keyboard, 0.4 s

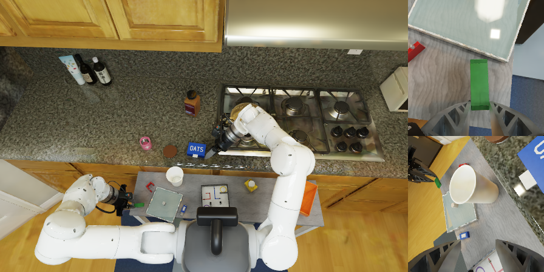R 7 1043 508, -66 69 -31, 41 67 62, 30. L -367 1201 315, 35 94 2, 3 1 -100, 17. Camera 1172, -1 86 51, 100 1 0

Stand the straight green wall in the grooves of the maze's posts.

R> x1 L> d39 r39 w22 i7 e7 l1 x17
